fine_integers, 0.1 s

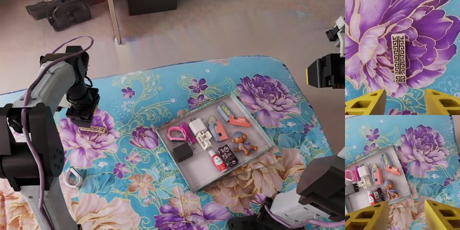R 255 -370 319, 50 15 -85, 0 -99 -17, 36. L 382 203 78, 1 0 -100, 96 -30 1, 38. Camera -81 19 808, 51 -8 -86, -15 -99 0
25476,-36975,31915,-28742,661,-7772,3591,38230,20291,7773,25249,18614,110,3847

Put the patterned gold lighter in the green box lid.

25489,-36965,31900,-28741,655,-7769,3548,38392,20686,4008,25181,18599,118,3840
